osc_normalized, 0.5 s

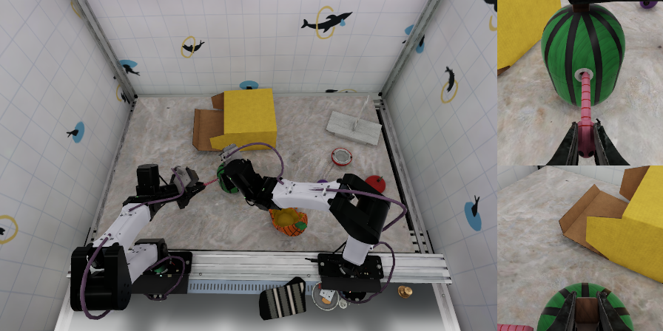R 296 89 158, 76 47 -45, 53 -85 1, 15. L 236 184 110, 45 -75 -48, -86 -52 0, 11. Camera -165 -14 946, 50 4 -87, 2 -100 -3

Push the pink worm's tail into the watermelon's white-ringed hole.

[0.000, 0.000, 0.000, 0.000, 0.000, 0.000, 1.00, -0.002, 0.002, 0.001, 0.001, 0.007, 0.004, 1.00]
